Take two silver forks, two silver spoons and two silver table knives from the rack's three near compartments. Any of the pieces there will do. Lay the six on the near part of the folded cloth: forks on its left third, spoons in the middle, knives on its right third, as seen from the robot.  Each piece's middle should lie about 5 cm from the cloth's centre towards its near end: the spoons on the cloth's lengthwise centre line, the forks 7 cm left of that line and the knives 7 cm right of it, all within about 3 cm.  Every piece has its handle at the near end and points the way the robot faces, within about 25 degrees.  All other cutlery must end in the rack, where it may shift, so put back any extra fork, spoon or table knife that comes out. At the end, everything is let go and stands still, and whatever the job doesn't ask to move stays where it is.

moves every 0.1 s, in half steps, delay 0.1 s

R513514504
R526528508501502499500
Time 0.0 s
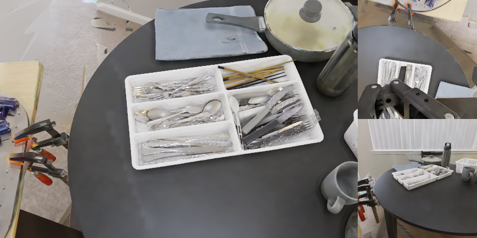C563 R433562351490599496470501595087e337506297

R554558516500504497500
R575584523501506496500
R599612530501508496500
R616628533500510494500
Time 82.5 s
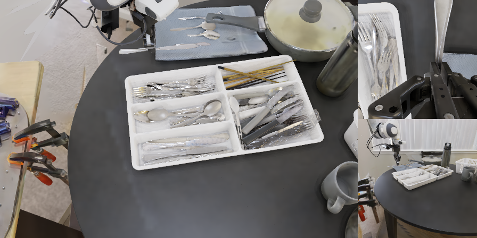C563 R484670394502600501492499600010e421523337

R556570560497504494490
R578554540497502494490
R595534526
R602522516
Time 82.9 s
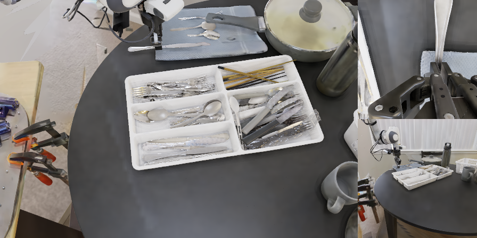C563 R491680404504600502494498600010e427535345

R599516510
R596514508
R579516505
R564518506
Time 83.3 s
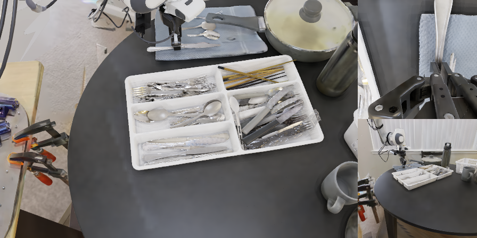C563 R505682404505600502495499600010e432542345

R544518507
R530516507
R518510507
R510504504
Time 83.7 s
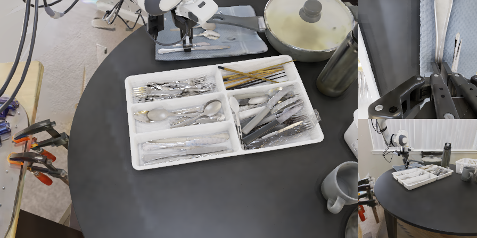C563 R511685405505600501495499600010e434547346

R506500503
hold
R500496500
R499496499
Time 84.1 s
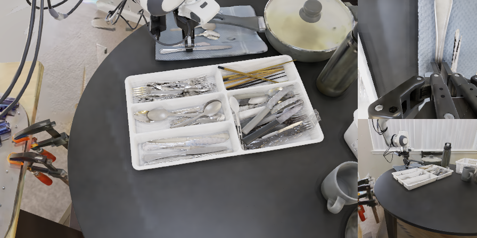C563 R511685405505600501495499600010e435549346

hold
hold
hold
hold
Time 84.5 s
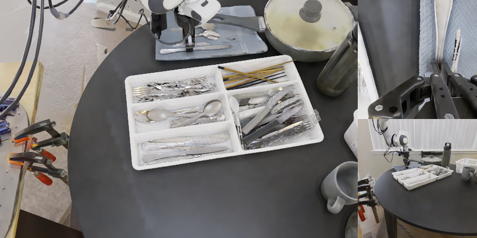C563 R511685405505600500493500600010e435549346

hold
hold
hold
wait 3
R500500500500502500514
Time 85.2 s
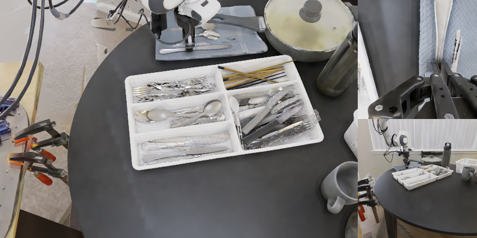C563 R511685405504600500493500600010e435549346

R500500500500502500507
R500500500500502500507
hold
R496490499
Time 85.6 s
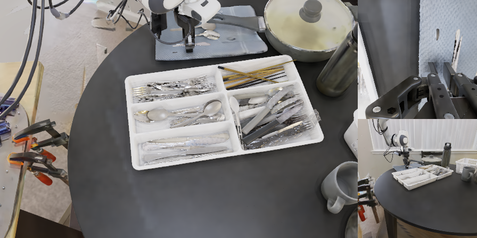C563 R511685405504600500493500600016e435549346

R491482497
R474456489
R459430482
R435402458
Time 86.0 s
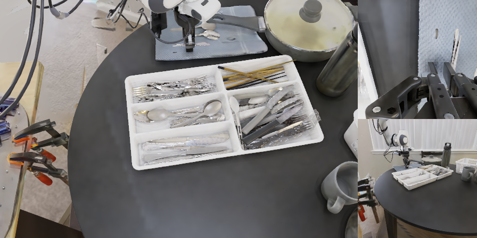C563 R511683406505600500493500600016e434545345

R415380436499506501500
R420386396500512503500
R428398365501516504500
R455440338501520504500
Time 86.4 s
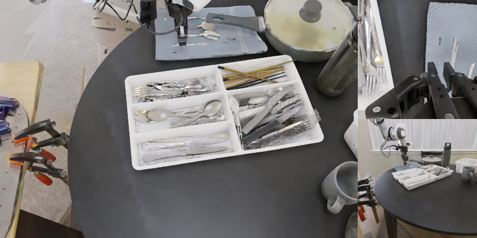C563 R505669397504600499495501600016e429533339

R474478329503522506500
R484520356504518504500
R488546384506514503500
R485552429506508500500
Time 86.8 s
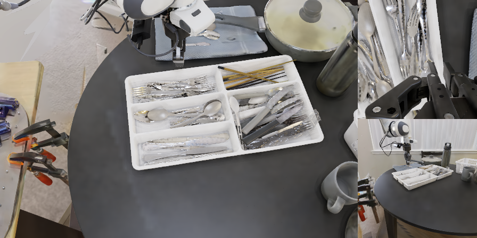C563 R504667376501600498504502600016e428526331

R486550463504504499500
R490536487
R493522499
R497510500
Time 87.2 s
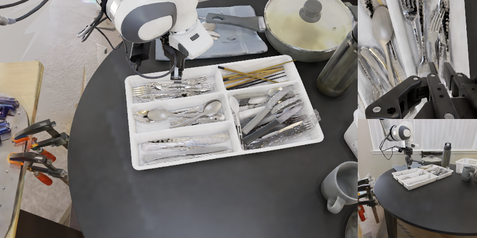C563 R502674369499600498506502600016e430527329

hold
hold
R497502497
R496502496
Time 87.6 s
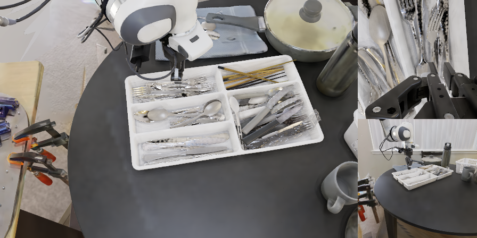C563 R503675369500600500507500600016e430527329

R494500497
R496498499
R497496500
R499496499
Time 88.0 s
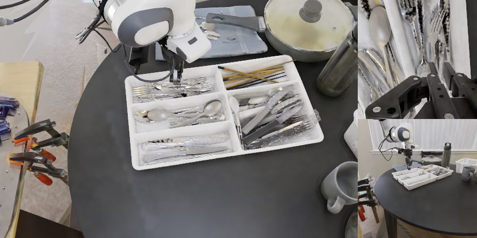C563 R502675369501600500507500600016e430527330

R499496499
R499496499
R499496499
R499496499
R499504499
R497514497
R496530496
R496544496
R499550499
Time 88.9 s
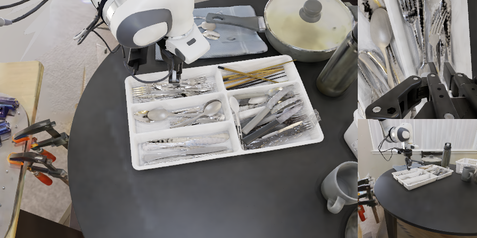C563 R502676368501600500507500600016e430528330

R501554501
R506550503
R509544506
R511536506
